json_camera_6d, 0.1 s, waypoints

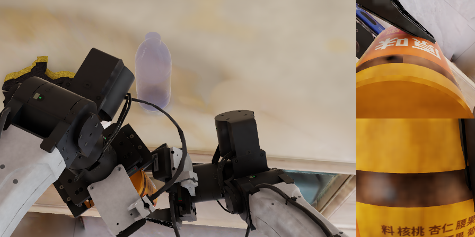R -67 114 737, -98 15 13, -9 -91 40, 73. L -91 92 688, 17 41 90, -80 59 -11, 82. Camera 751, 4 -51 -86
{"right": {"position": [-0.067, 0.114, 0.737], "rotation": [-0.176, -0.384, -0.906, -0.087, -0.911, 0.403], "gripper": 0.073}, "left": {"position": [-0.091, 0.092, 0.688], "rotation": [0.572, 0.701, -0.426, -0.803, 0.585, -0.114], "gripper": 0.082}}

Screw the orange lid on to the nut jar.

{"right": {"position": [-0.064, 0.110, 0.748], "rotation": [-0.230, -0.381, -0.896, -0.033, -0.917, 0.398], "gripper": 0.033}, "left": {"position": [-0.087, 0.086, 0.687], "rotation": [0.639, 0.646, -0.417, -0.744, 0.656, -0.123], "gripper": 0.081}}
